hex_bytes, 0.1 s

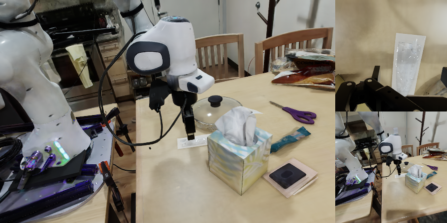R 1 422 533, -1 100 0, -6 0 100, 88. Camera 478, -9 53 84, 99 17 0

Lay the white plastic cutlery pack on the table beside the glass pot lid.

7E680980E7FF8018183F8
